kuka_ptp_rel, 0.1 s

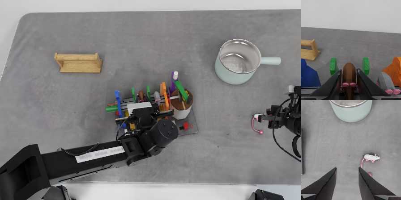R joints -16 55 60 -57 -18 -9, 259 -326 215, 59 11 -80, 2 -99 -12, 27. L joints -62 94 52 5 -67 -36, 319 55 178, 95 18 -26, 19 -98 0, 17. Camera -1 2 866, 41 4 -91, 2 -100 -3

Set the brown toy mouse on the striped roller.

R: GRIP(27.1)
L: PTP_REL {A1 -0.38, A2 0.12, A3 -0.12, A4 -0.49, A5 -0.31, A6 -0.74}
L: GRIP(0.0)
